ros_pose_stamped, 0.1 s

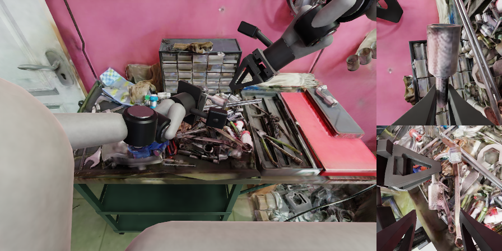R 477 -65 240, 8 67 -74, 74 -53 -40, 49. L 499 16 189, 78 -57 -28, -22 17 -96, 12. Base. Camera 65 61 505, 70 0 -71, 1 -100 0
right_pose: {position: {x: 0.4768, y: -0.0645, z: 0.2398}, orientation: {x: -0.856, y: -0.368, z: -0.180, w: 0.314}}
right_gripper: {position: 0.0487}
left_pose: {position: {x: 0.4991, y: 0.0155, z: 0.1891}, orientation: {x: -0.359, y: 0.714, z: -0.536, w: 0.274}}
left_gripper: {position: 0.0116}
base: {forward: 0.0000, left: 0.0000, turn_left: 0.000}

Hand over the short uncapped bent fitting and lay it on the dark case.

right_pose: {position: {x: 0.4768, y: -0.0643, z: 0.2399}, orientation: {x: -0.856, y: -0.369, z: -0.181, w: 0.314}}
right_gripper: {position: 0.0494}
left_pose: {position: {x: 0.4989, y: 0.0154, z: 0.1859}, orientation: {x: -0.362, y: 0.709, z: -0.541, w: 0.273}}
left_gripper: {position: 0.0000}
base: {forward: -0.0001, left: 0.0000, turn_left: 0.000}
